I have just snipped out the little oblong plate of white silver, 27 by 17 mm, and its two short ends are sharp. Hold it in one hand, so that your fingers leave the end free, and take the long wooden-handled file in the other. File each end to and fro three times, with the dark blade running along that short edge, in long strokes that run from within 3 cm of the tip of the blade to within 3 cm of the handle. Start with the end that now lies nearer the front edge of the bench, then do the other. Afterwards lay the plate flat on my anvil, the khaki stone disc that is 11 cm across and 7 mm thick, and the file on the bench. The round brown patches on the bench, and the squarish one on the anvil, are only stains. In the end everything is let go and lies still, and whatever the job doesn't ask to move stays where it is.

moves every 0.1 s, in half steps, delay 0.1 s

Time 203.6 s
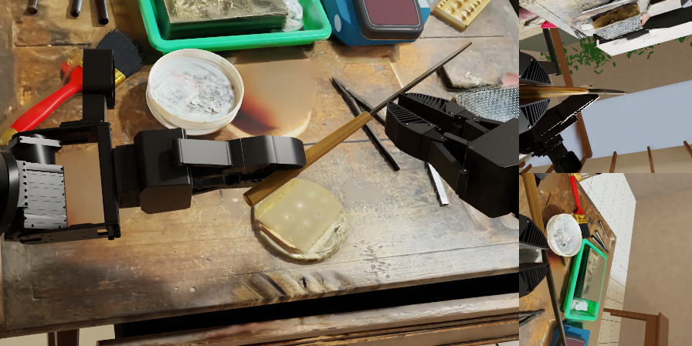C554 R564640367441538571578504562015e622596242 L542646353598487517492404472014e419626291

L478512483
L476514482501502502490
L473516480
L471516479
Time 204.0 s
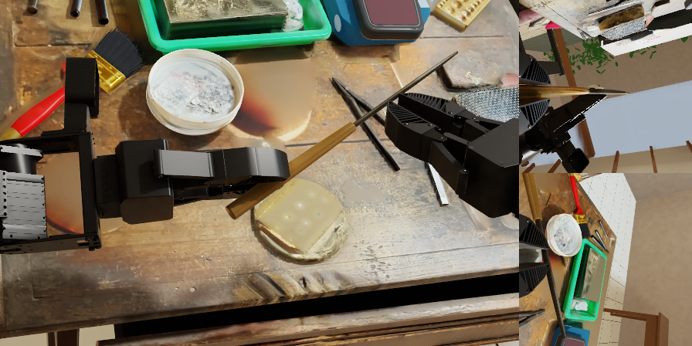C554 R564640367441538571578504562015e622596242 L537647349598487516492404472014e415626289

L468518478498502501490
L468516478
L468516478
L470516477
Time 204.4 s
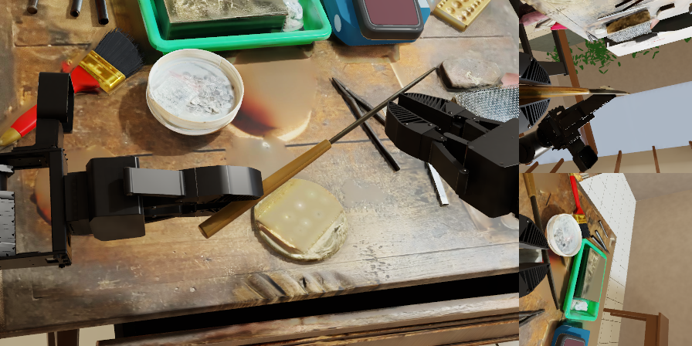C554 R564640367441538571578504562015e622596242 L531649345598487515492404473014e410626285

L471516479501500502490
L474512482
L477512485499502503490
L480510486
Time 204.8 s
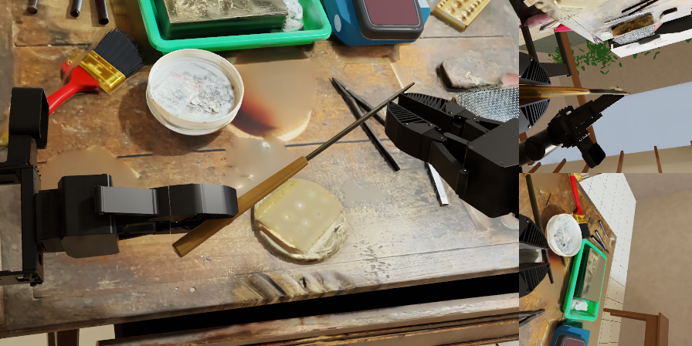C554 R564640367441538571578504562015e622596242 L527651341598488514492404472014e405626282

L483508489
L488506492500502500490
L492506495
L496506500
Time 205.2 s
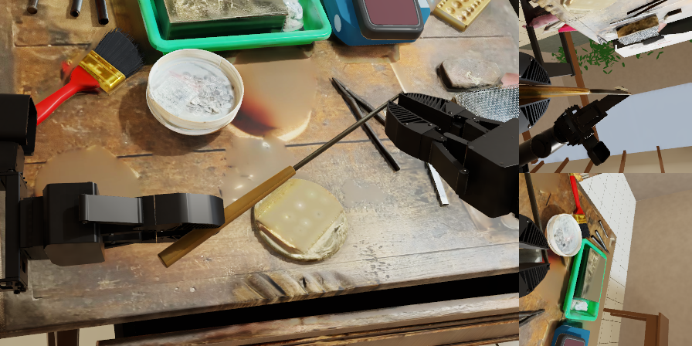C554 R564640367441538571578504562015e622596242 L524652339599488512492404473014e404626281

L496506501
L498506501
L498504501
L496504501
L496506501
L498506501
L498504501
L496504501
L496506501
L498506501
L498504501
L496504501
L496506501
L496506501
L498504501
L496504501
L496504501
L496504501
L498504501
L499504503
L499504503
L499504503
L499504503
L499504503
L498504501
hold
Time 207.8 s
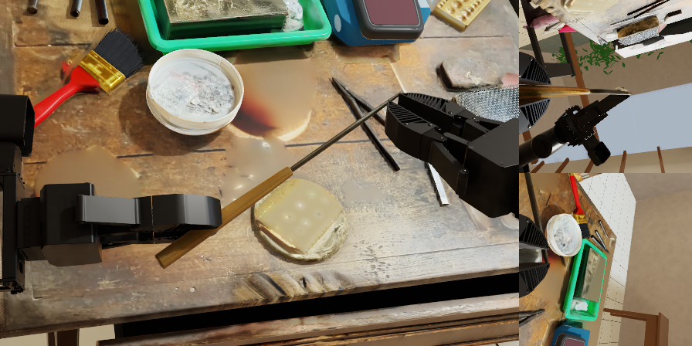C554 R564640367441538571578504562015e622596242 L524652339599488513492404473014e403626281

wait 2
L493500503
L484498508500498500490
R502500499 L487496509501498502490
R501500497 L492496507503498503490
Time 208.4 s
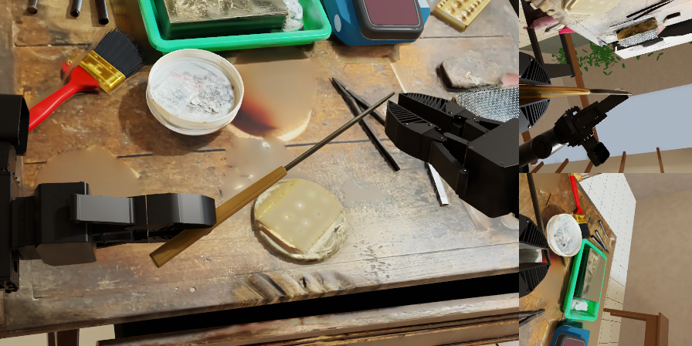C554 R564640367441538571578504562015e622596242 L522652340599489513493404473014e403626280

R502502493 L492500507513498512490
R502504489 L489502511519496521490
R496516489497506497500 L478498515529494532490
R489528489492512497500 L467500515539494541490
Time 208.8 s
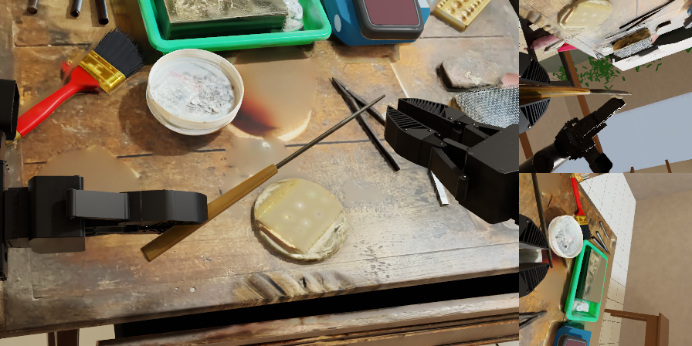C554 R565642365443539573580504560015e622596242 L520655341599504515509409460014e400623277

R478540487487516494500 L453498516548492548490
R476550488484520493500 L447500512553490554490
R468558489481524490500 L439506504557490558490
R470564490479528489500 L437512497557492559490
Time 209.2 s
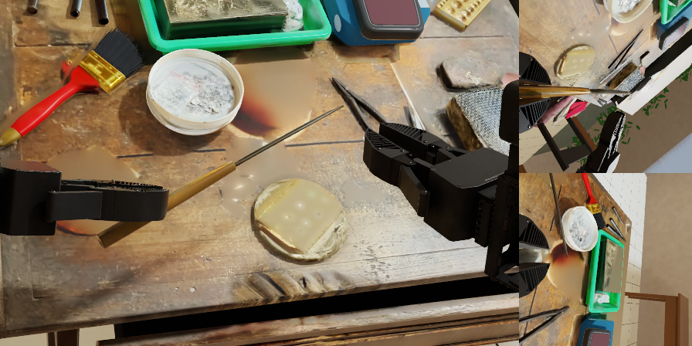C554 R561652364458550576589506545015e620595244 L508658345589535529545442433014e393618270

R466566490479530489500 L441528493551492553490
R470572490477532490500 L450540492545494549490
R470576490477528490500 L464558490535496540490
R476572494480526488500 L478562493529496530490
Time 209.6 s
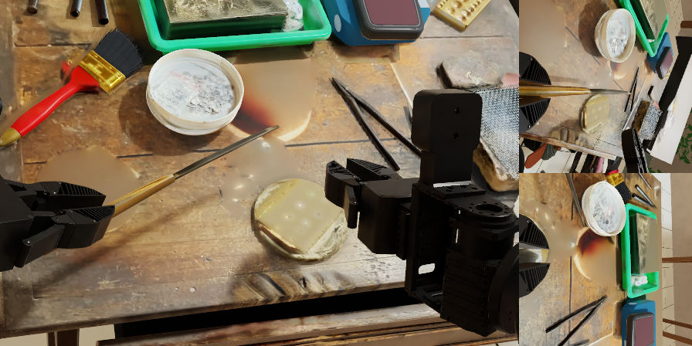C554 R556666362480565574597504523015e613595251 L497667345570552549563488423014e388617264

R484566498484522491500 L489566494515498518490
R486562497487518494500e470530533 L496564495506500510490
R494550500492512497500e483532522 L500552500
R493544498496506500500 L503546501
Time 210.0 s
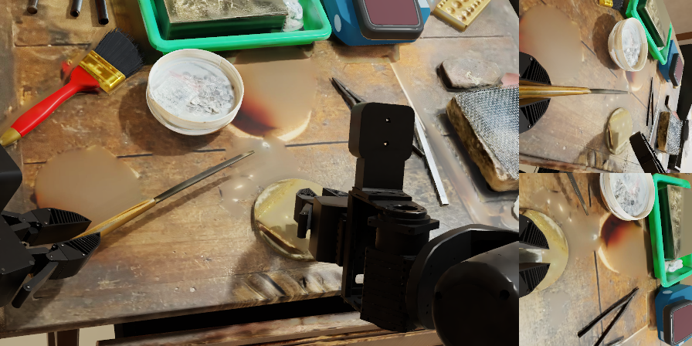C554 R553678362493572569600500509015e606598258 L495679344565554554564500424014e389620264

R498530501 L503532501
R499524498 L503524501
R502514499 L503512501
R500510500 L501506502
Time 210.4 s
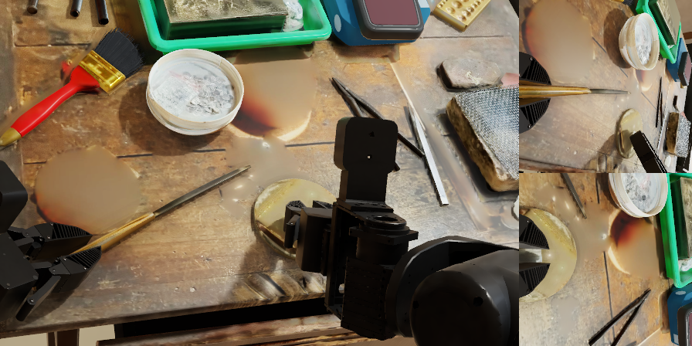C554 R553683362494572569600500508015e605601260 L496684345565554554564500424014e390621266

R500504500 L500504500
L500504500
L499504498
L499504498
L499504498
L499504498
L499504498
L499504498
L499504498
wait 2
R500500500498500501523 L499504498500500500525
R500500500498500501523 L499504498500500500525
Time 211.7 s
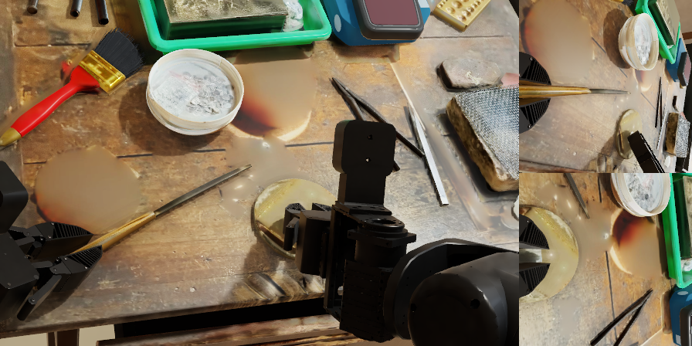C554 R553683361494573569600500508018e605602260 L496684345565554554564500424016e390621266

R501498502500500500519 L500500500500500500521
R498498501500500500508 L502498499500500500509
hold
hold
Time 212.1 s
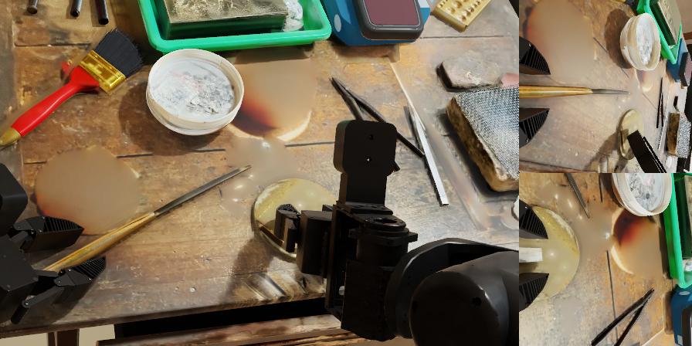C554 R553683361494573568600501508037e605602260 L495684345564554555565500424037e390621266

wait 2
R498496501 L502496499
R498494501 L502492499
R500480500 L500480500
R499468498 L496466501
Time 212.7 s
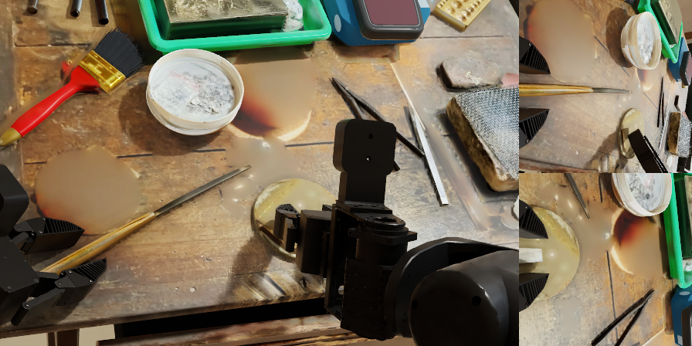C554 R553683361494573568600500508037e605601259 L496684344564555554564500423038e389621265

R500452489 L489446500
R501444480 L484434493
R502438471 L478428487
R503436463 L472428483
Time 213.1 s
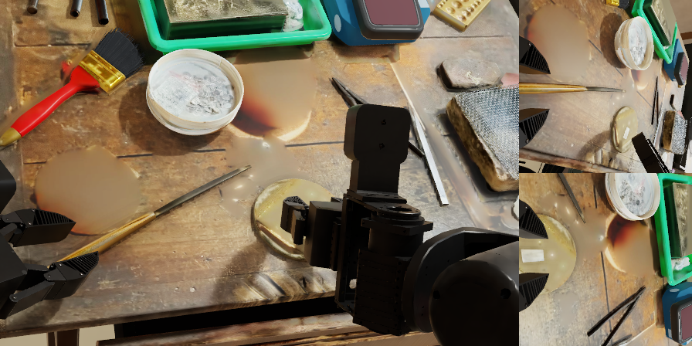C554 R553673357495573568600500507037e608596256 L492675341564555553564499423038e386619260

R503444458 L469434480
R501450457 L468440478
R501464463 L472454483
R500470472 L478462487
